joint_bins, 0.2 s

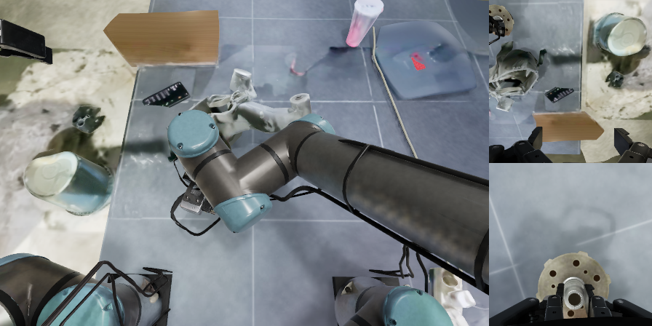R joints 127 -85 126 -131 -90 56, 269 84 85, 0 0 -100, 34 94 0, 27. L joints 72 -127 112 -103 -81 -15, 372 341 443, 49 0 -87, 2 100 1, 87. Camera 73 2 748, 39 1 -92, 1 -100 -1

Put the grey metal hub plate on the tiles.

128 128 128 128 128 128 1 128 128 128 128 128 128 255
